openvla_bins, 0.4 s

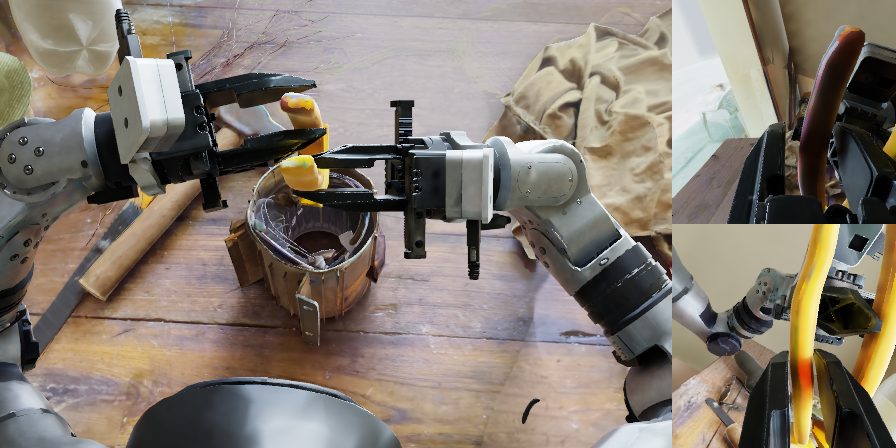R -18 -31 533, -97 2 -25, 0 -99 -11, 14. L -21 -74 508, 98 -20 4, 20 97 -14, 26. Camera 754, 0 -39 -92

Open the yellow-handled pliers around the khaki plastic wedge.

127 120 130 112 128 129 0 127 114 135 101 127 127 81
